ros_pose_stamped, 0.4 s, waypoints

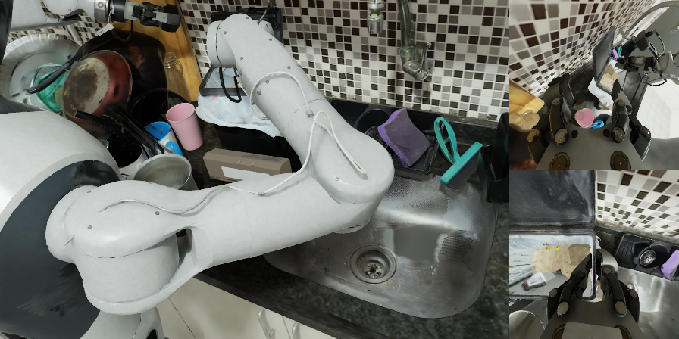R 549 -97 197, 65 23 -73, 30 -95 -4, 7. L 555 155 313, 50 -76 -41, -63 -65 42, 67. Camera -140 -598 731, 54 50 -68, 51 -83 -21
right_pose: {position: {x: 0.5494, y: -0.0967, z: 0.1971}, orientation: {x: -0.919, y: -0.136, z: -0.363, w: 0.074}}
right_gripper: {position: 0.0065}
left_pose: {position: {x: 0.5547, y: 0.1554, z: 0.3126}, orientation: {x: 0.813, y: -0.210, z: 0.401, w: 0.365}}
left_gripper: {position: 0.0673}

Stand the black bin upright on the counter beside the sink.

right_pose: {position: {x: 0.5500, y: -0.0960, z: 0.1871}, orientation: {x: -0.918, y: -0.139, z: -0.364, w: 0.073}}
right_gripper: {position: 0.0000}
left_pose: {position: {x: 0.5547, y: 0.1553, z: 0.3126}, orientation: {x: 0.813, y: -0.211, z: 0.401, w: 0.365}}
left_gripper: {position: 0.0668}
